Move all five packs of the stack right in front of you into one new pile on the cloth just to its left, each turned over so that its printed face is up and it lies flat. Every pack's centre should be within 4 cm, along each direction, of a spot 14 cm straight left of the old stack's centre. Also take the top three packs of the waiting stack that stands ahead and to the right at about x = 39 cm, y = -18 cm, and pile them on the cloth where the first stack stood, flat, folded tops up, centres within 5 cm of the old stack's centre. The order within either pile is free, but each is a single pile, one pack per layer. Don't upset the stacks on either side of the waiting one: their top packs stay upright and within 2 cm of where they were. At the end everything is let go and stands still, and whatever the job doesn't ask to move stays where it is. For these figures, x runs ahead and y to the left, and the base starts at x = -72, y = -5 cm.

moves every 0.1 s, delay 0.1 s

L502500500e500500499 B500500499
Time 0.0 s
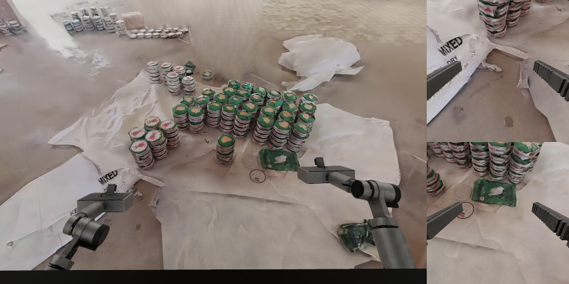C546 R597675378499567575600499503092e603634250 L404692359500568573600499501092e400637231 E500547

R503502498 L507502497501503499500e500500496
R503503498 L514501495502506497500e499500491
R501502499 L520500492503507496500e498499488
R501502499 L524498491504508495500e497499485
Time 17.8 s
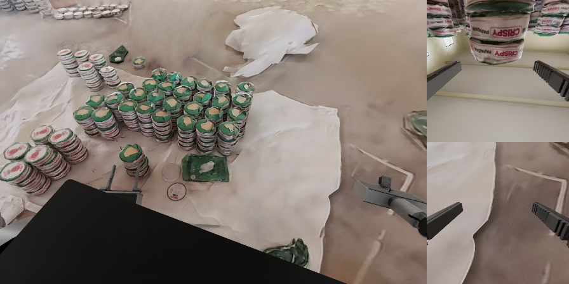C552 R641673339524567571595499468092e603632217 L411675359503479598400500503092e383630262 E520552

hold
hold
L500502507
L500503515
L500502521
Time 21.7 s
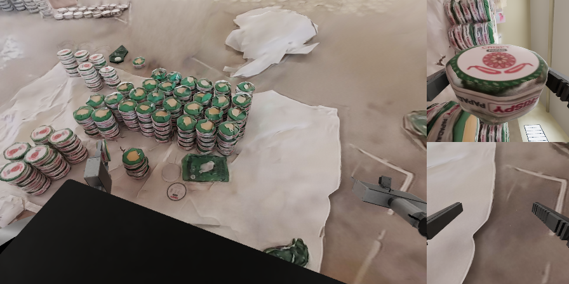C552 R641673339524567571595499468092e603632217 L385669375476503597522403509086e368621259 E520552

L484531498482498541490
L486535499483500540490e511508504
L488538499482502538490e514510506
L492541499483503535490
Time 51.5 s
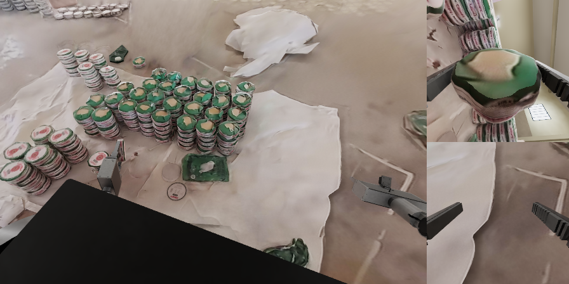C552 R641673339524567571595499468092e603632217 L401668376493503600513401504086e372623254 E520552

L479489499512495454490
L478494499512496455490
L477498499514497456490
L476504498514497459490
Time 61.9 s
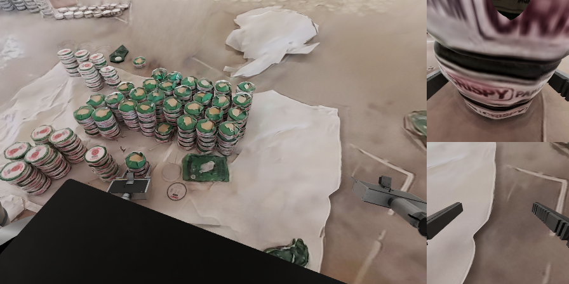C552 R641673339524567571595499468092e603632217 L411707377498530595600500502093e381629268 E520552

L500495478
L501491469
L501485465
L499481463
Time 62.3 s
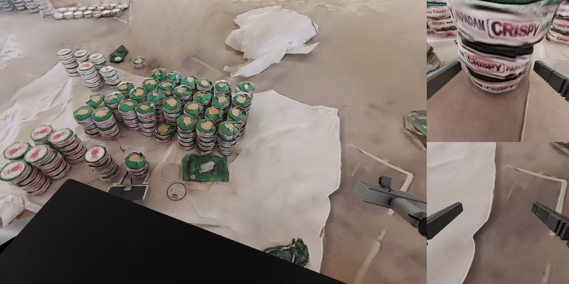C552 R641673339524567571595499468092e603632217 L412702366498530595600500502093e377627261 E520552

L499480472
L499482479
L499491489
L500498497
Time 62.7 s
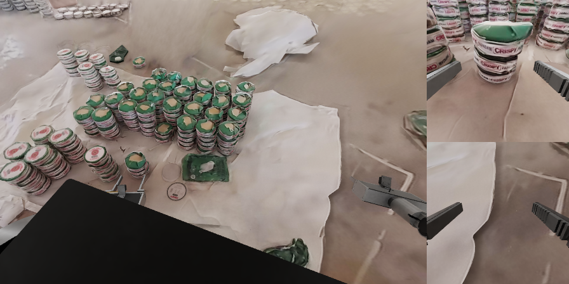C552 R641673339524567571595499468092e603632217 L412695356498530595600499502093e371623253 E520552

hold
hold
hold
hold
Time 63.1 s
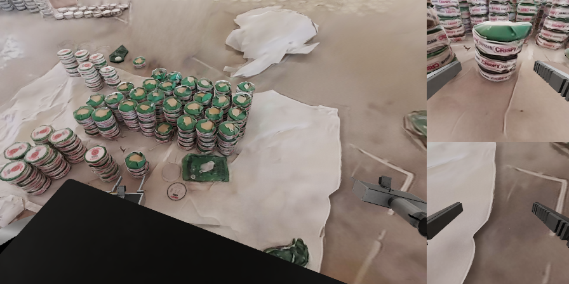C552 R641673339524567571595499468092e603632217 L412695356498530595600500502093e371622253 E520552

hold
hold
hold
hold
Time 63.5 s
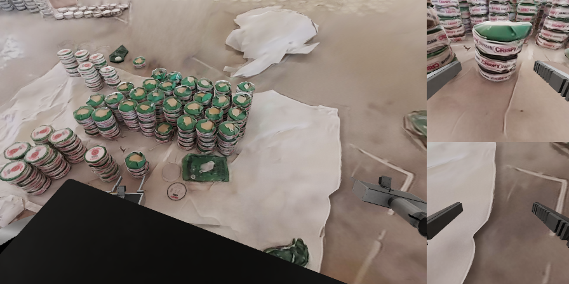C552 R641673339524567571595499468092e603632217 L412695356498530595600500502093e371622253 E520552

hold
hold
hold
hold
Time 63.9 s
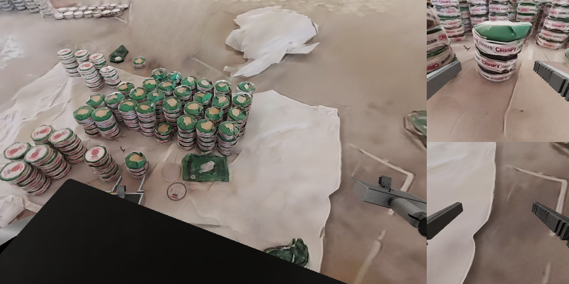C552 R641673339524567571595499468092e603632217 L412695356498530595600500502093e371622253 E520552

done
